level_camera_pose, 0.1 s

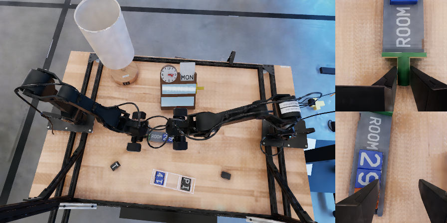R 29 856 219, -43 88 21, 1 -22 98, 45. L -106 889 199, 42 91 -4, -11 1 -99, 14. Camera 905, 0 94 34, 100 0 0
R507714305457588521501478598045 L474722300542591496489501401014

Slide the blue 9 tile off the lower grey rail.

R507715298464593505507498600045 L474722300542591496490501401000
